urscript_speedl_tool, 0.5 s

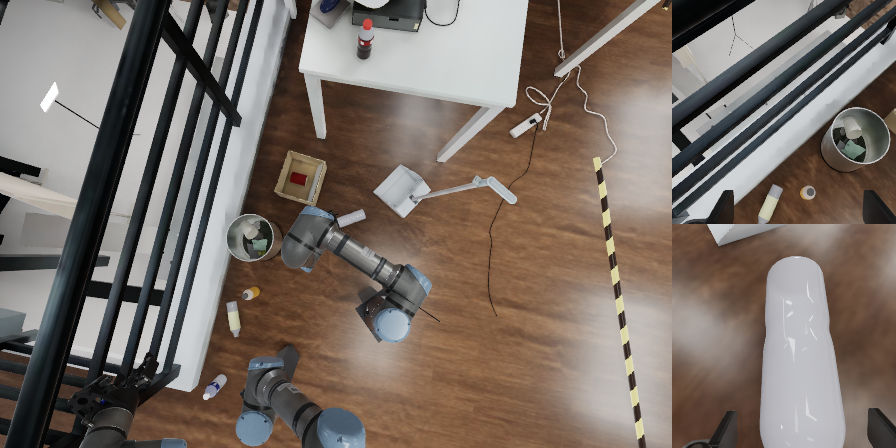R 26 1793 192, 60 77 22, 34 0 -94, 87. L -530 862 -288, -28 87 40, 81 0 58, 88. Camera 1837, 0 99 10, 100 0 0

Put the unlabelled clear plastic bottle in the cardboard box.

speedl(in_tool([-0.001, 0.000, 0.018, 0.00, 0.00, 0.00]), a=5) # right
rq_move(2) # right
speedl(in_tool([0.000, 0.000, 0.000, 0.00, 0.00, 0.00]), a=5) # left
rq_move(0) # left
